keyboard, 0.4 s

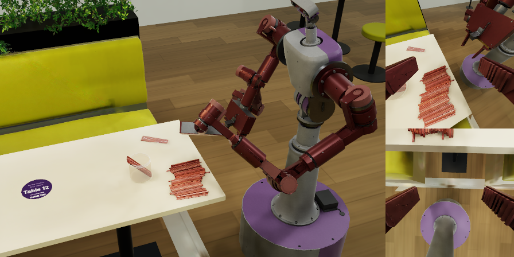R 163 1178 1641, -36 92 -15, -38 0 92, 92. L 42 1017 1470, 5 62 78, 100 0 -7, 92. Base. Camera 1255, 0 56 83, 100 0 0

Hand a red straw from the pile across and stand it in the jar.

B 19 5 -0.2
